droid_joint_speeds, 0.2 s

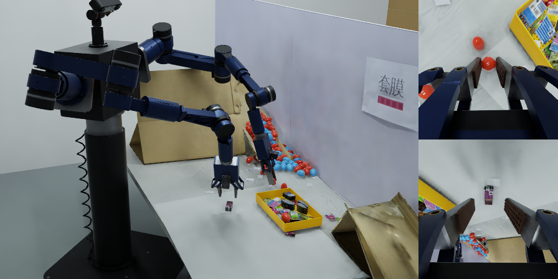R joints -7 66 -65 -60 -55 -60, 492 -81 77, -10 44 -89, -98 -20 1, 48. L joints 7 77 -47 96 -61 127, 597 156 48, 29 1 -96, 2 -100 -1, 25. Camera 982 -1614 868, -32 88 -34, 94 34 0

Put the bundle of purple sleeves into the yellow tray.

[0.00, -0.03, -0.02, 0.00, 0.01, 0.00, 0.37, -0.15, -0.17, -0.20, -0.07, -0.12, -0.03, 0.78]
